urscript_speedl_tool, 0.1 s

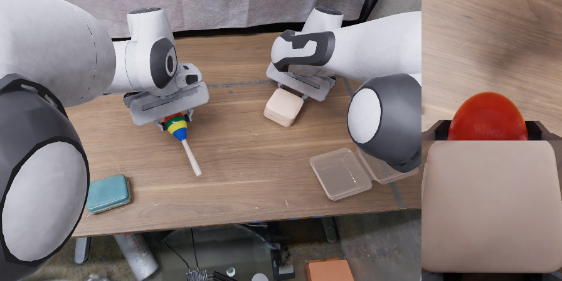R 274 707 569, -10 98 -16, -84 1 55, 54. L -87 608 394, 14 94 -32, 92 1 40, 56. Camera 736, 1 87 49, 100 -1 0

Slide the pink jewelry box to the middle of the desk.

speedl(in_tool([0.183, -0.047, 0.036, -0.14, 0.02, 0.74]), a=5) # right
rq_move(75) # right
speedl(in_tool([0.079, -0.067, -0.037, -0.35, 0.00, -0.91]), a=5) # left
rq_move(95) # left
